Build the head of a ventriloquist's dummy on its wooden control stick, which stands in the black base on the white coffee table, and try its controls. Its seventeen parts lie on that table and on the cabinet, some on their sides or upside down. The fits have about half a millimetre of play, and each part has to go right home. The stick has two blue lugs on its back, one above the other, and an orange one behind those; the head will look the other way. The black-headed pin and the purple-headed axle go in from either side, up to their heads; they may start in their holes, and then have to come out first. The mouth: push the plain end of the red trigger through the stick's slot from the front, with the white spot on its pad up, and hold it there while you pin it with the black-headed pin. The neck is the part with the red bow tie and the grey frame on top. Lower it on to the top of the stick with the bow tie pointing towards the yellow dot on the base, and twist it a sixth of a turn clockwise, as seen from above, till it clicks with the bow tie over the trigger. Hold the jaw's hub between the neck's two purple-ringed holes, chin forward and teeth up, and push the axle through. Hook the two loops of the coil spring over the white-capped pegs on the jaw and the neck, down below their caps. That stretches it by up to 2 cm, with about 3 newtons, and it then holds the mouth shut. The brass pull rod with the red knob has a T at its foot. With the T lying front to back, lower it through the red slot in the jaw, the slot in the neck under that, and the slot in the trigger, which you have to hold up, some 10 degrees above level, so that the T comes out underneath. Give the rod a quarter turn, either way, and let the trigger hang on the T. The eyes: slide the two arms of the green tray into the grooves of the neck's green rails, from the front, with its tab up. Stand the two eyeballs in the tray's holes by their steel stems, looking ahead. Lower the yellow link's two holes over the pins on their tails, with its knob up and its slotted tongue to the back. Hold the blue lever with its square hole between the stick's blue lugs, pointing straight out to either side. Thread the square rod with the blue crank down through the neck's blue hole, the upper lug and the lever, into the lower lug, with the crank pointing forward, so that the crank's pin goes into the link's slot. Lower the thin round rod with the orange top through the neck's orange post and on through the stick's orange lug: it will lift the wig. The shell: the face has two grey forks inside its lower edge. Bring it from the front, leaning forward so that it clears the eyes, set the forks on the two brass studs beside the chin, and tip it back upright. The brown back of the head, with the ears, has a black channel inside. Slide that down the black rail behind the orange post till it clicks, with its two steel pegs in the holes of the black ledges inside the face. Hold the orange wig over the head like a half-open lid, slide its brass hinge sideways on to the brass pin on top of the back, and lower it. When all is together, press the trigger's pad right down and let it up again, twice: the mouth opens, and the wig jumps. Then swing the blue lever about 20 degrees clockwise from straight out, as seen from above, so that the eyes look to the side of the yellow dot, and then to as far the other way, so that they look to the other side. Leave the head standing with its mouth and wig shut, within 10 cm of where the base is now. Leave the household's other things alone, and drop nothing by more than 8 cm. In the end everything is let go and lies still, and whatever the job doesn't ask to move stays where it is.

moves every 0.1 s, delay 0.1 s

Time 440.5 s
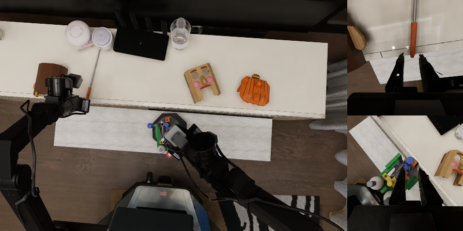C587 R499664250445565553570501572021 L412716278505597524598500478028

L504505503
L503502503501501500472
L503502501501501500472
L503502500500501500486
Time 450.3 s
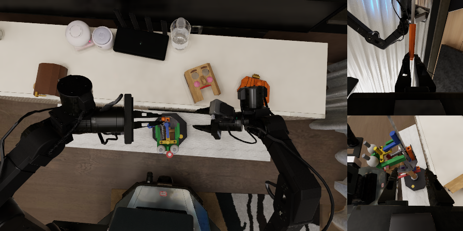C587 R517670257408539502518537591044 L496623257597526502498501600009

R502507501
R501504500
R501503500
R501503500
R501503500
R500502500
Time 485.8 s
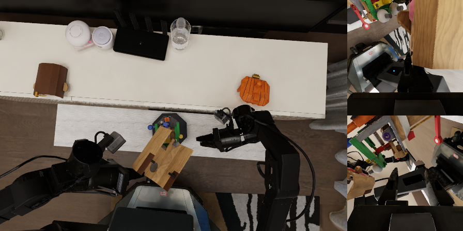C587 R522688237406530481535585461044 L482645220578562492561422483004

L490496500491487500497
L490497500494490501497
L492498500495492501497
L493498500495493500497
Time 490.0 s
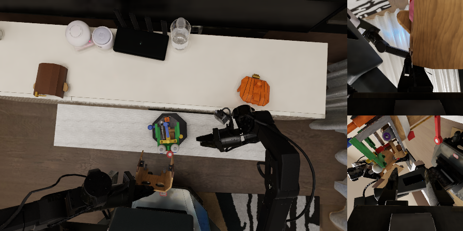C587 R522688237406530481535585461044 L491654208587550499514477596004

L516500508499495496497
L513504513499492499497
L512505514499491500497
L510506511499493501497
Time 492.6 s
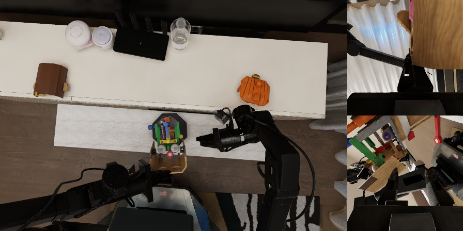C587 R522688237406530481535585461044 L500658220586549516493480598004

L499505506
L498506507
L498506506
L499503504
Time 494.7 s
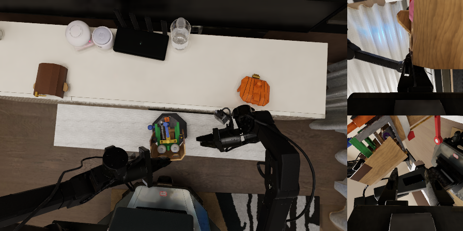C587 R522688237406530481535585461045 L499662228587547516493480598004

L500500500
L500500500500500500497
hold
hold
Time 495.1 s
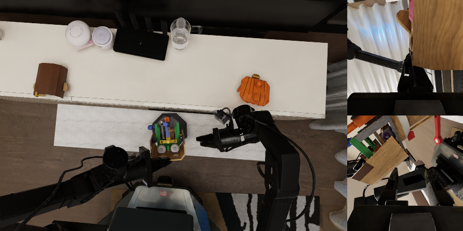C587 R522688237406530481535585461045 L499662228587546516493480598004

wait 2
L500500498
L500498497501500499497
L500500499
L500504499
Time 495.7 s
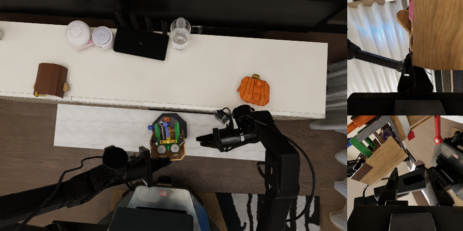C587 R522688237406530481535585461045 L499662228587546516492480598004

L500505501
L500505501
L500506501
L501508501
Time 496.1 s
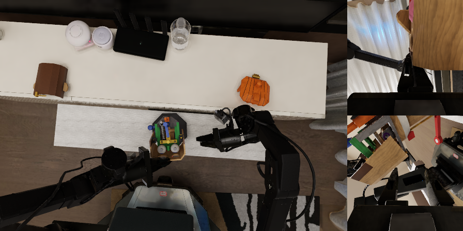C587 R522688237406530481535585461045 L499662228588545516492479598004

L500508501
L500507501
L500507501
L500507501
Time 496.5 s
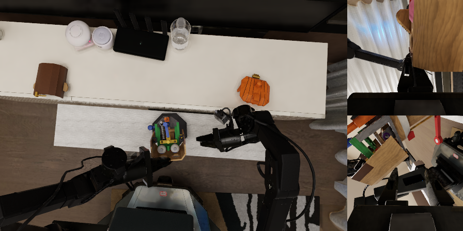C587 R522688237406530481535585461045 L500662228589543516493479598004

L499506500
L499507500
L499506501
L499506500
L500500500500500500497
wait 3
L499497498
L499494496499500499497
L499494497
L499496498
L500496498
L500495498
L500496498
L499496498
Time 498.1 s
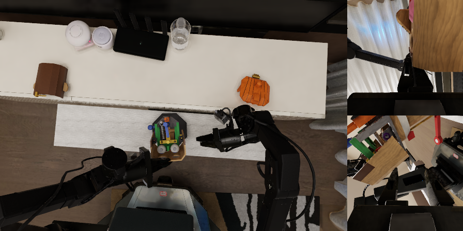C587 R522688237406530481535585461045 L500663227589544516493480598004

L500497499
L500498499
hold
hold
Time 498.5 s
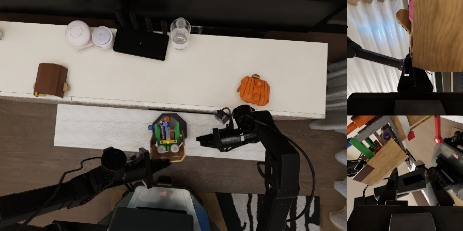C587 R522688237406530481535585461045 L499662227589543515493480598004

hold
L500501502
L500503503
L499505503
L499505503
L500505503
L500505502
L500506502
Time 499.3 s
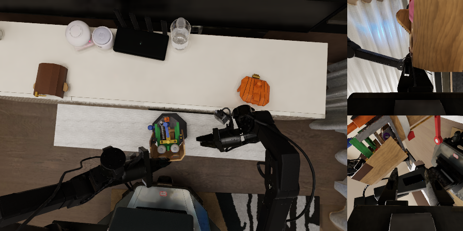C587 R522688237406530481535585461045 L499662228589543516492480598004

L499506502
L499506502
L499506503
L499505503
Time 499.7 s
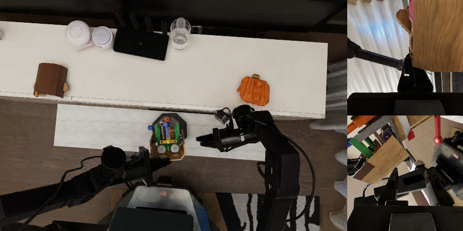C587 R522688237406530481535585461045 L499663228589542515492480598004

L499504503
L500503502
L500503502
L500502502
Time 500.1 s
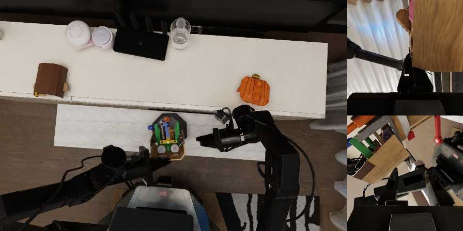C587 R522688237406530481535585461045 L499664228589542515493480598004

L500502501
L500500500
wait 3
L500499502498500500497
L500498505495500499497
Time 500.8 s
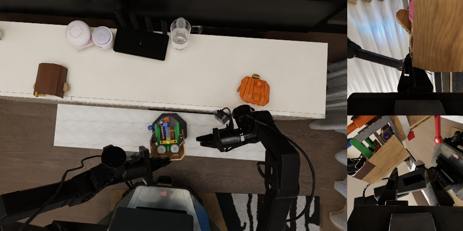C587 R522688237406530481535585461045 L499664228589542515493480598004

L500498507494500499497
L499499508494499500497
L500499507494500500497
L500499507494500500497
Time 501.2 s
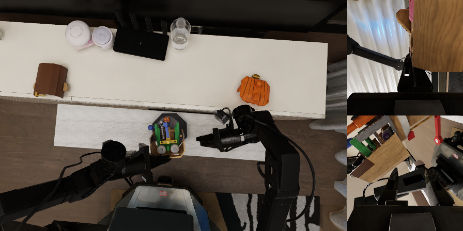C587 R522688237406530481535585461045 L499663230590543511493488599004

L499499507494500500497
L499499507494500499497
L499499507494500499497
L500499507494499500497
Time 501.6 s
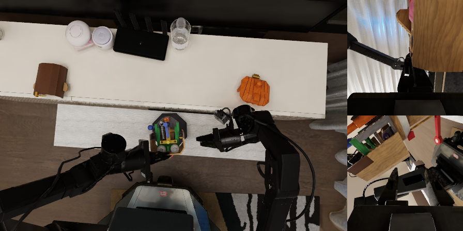C587 R522688237406530481535585461045 L499663232590543508493497600004

L500499504496499500497
hold
hold
hold
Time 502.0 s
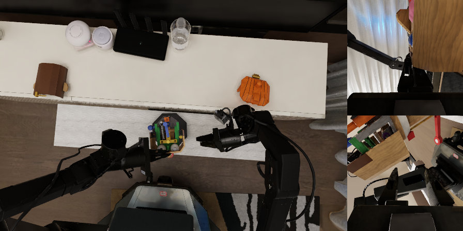C587 R522688237406530481535585461045 L499663233590543507492499600004

L500500500500500500514
L500500500500500500508
L500500500500500500505
hold
hold
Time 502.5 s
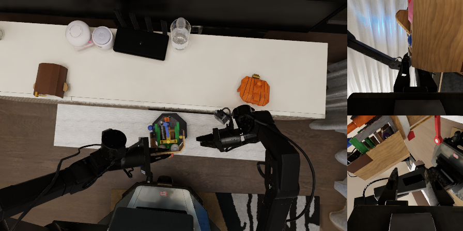C587 R522688237406530481535585461045 L499663234590543507492500600012

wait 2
L493496499
L486493498
L475488498
L468483498
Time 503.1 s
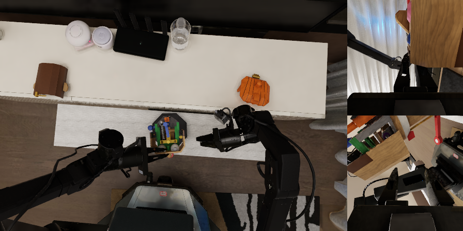C587 R522688237406530481535585461045 L496662234590544508492500600012

L464484504505500501500
L463486510509500502500
L466489511509500502500
L469492516513499504500
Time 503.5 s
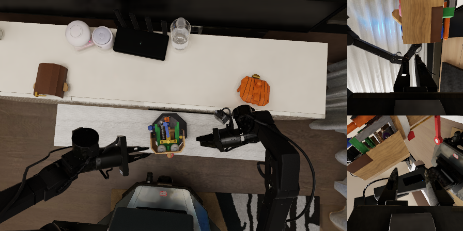C587 R522688237406530481535585461045 L481656236589544511493491599012

L470494521518499506500
L472496523519500507500
L475497523518500507500
L477498523518500507500
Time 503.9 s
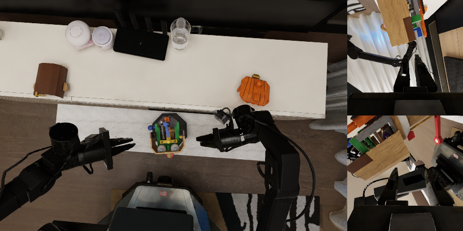C587 R522688237406530481535585461045 L471655244585549522495466594012

L478499523519500508500
L479500523518500509504
L480500523517501509500
L479501523517501510500
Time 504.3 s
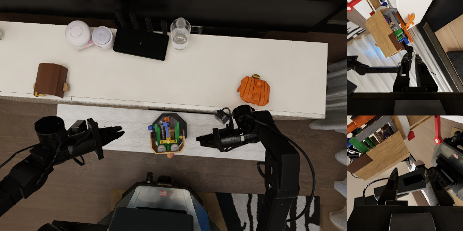C587 R522688237406530481535585461045 L463655253580551533503443582015

L478502522517501511500
L478503521517501511500
L477504521516501512500
L476505521515501513500
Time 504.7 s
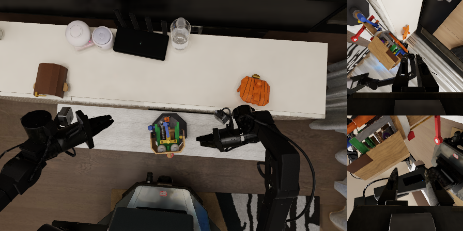C587 R522688237406530481535585461045 L456656259574553542513428568015

L475506520515502513500
L473507519514502514500
L472509518513502515500
L471510517512503515500
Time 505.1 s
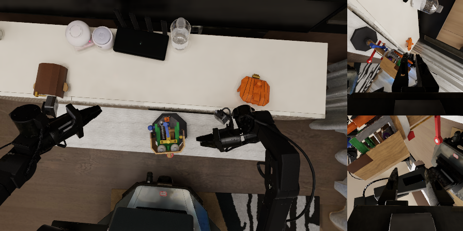C587 R522688237406530481535585461045 L446658267565557551530420551015

L470511516511503515500
L467513515511503516500
L466513514511503517500
L465515512509503517500
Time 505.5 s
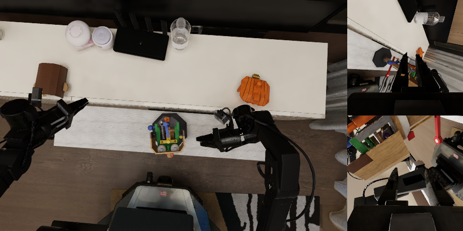C587 R522688237406530481535585461045 L434663273554561558550421536015

L465517509507503516500
L476512506504502510500
L476511504503502510505
L471513504505504514505
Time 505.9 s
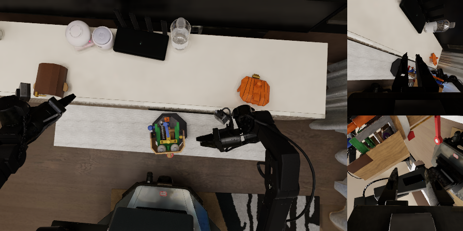C587 R522688237406530481535585461045 L423667277545565562566430526016

L473512504504503511500
L473514502502503511500
L469515501503504513500
L470514500502503512500
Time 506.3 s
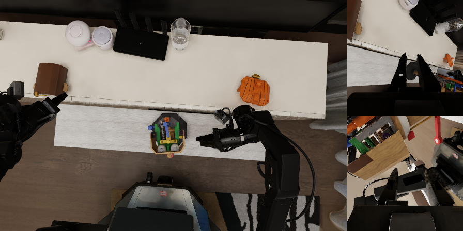C587 R522688237406530481535585461045 L413672278537568564579441518019

L469515498501503511500
L468516497501504512500
L466517496501503512500
L467517495501503512500
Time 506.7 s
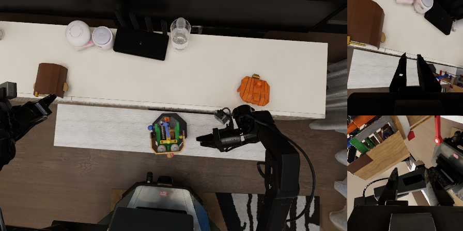C587 R522688237406530481535585461045 L401677278528572564589455512019

L466516494500504512500
L466516494500504512500
L465517494500504512500
L465517493500504512500
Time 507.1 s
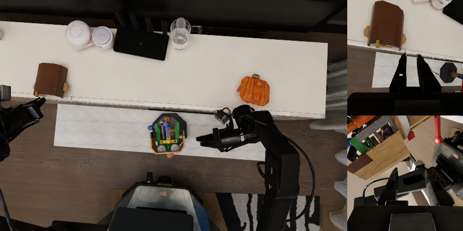C587 R522688237406530481535585461045 L386684276518575563596474504019

L464518493499504512500
L478512495499502507500
L479513497499502507500
L475515498500504509500
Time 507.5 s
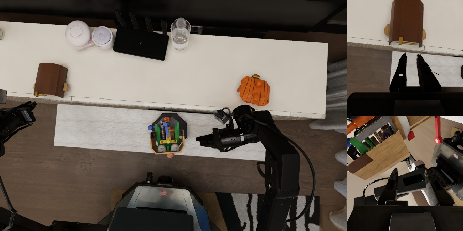C587 R522688237406530481535585461045 L376690274512578561599484501019

L473516498500503509500
L476517497498502507500
L486510498499502504500
L492508502500501503500
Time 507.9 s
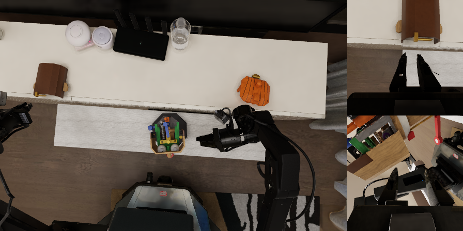C587 R522688237406530481535585461045 L368696272507580560600494497019

L495510505500501503500
L497511506
L499511505500502501500
L499508504
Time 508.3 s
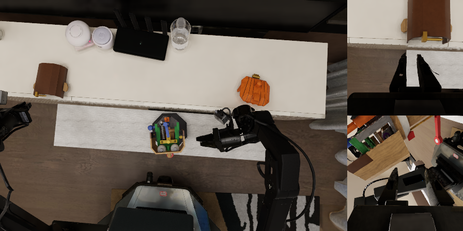C587 R522688237406530481535585461045 L366699274505580560600497496019

L499507504500502502500
L499507504
L500507504
L500505504
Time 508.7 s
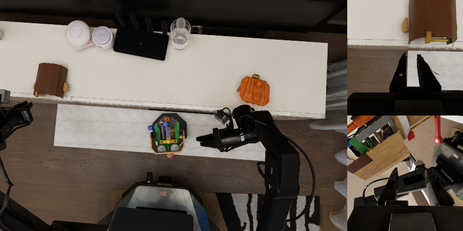C587 R522688237406530481535585461045 L365702275504580560600498495019

L500503503
L501500502
hold
hold
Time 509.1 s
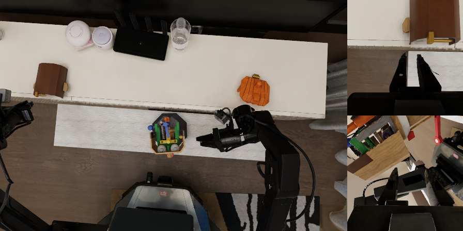C587 R522688237406530481535585461045 L364703275504580560600499495019

hold
L501506507501502502500
L501511512501502502500
L502513511
L501512508
L500509508
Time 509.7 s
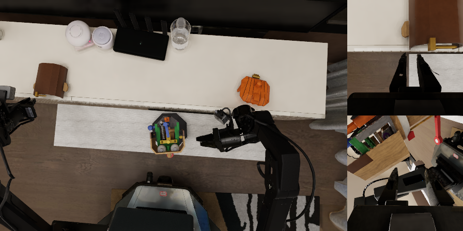C587 R522688237406530481535585461045 L365706279504580560600501493019

L500508507
L500506504
L500505504
L500505505
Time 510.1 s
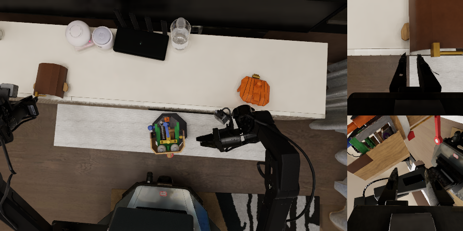C587 R522688237406530481535585461045 L365709281504580560600501492019

L501507505
L501507505
L500505503
L500503502500500500480
